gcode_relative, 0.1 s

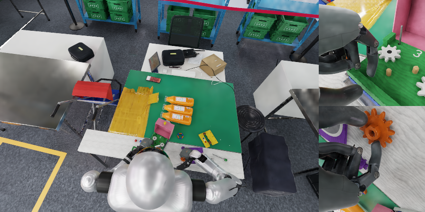R 281 -231 12, 1 2 -100, 49 87 2, 24, tips 19 106 115, 9 130 138, -4 97 79, -24 102 82, -45 98 76. L 353 40 42, 22 -39 -89, -86 35 -37, 17, tips 5 -109 112, -3 -125 139, -11 -95 78, -31 -98 78, -52 -94 71. Camera -85 -23 1341, 54 2 -84, 8 -100 3

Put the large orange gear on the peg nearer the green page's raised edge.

T1 G91 G1 X0.2 Y-0.1 Z-0.6 A-0.1 B0.0 C0.2 S13.2
T1 M100 (thumb) 0.7 1.1 -1.9
T1 M100 (index) 0.1 -1.0 -0.4
T2 G91 G1 X0.0 Y0.0 Z0.0 A0.0 B0.0 C0.0 S20.7
